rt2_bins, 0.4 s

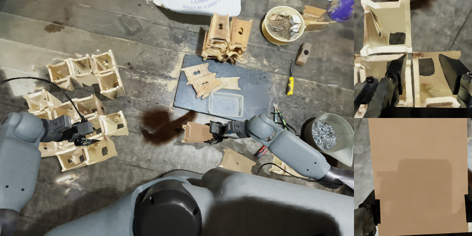R 237 104 128, -13 63 -76, 99 16 -3, 71. L 111 563 241, 12 -35 -93, -87 -49 8, 43. Camera 86 226 1069, 21 2 -98, 21 -98 3

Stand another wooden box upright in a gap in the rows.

0 132 147 144 140 138 133 180 145 87 138 100 120 127 144
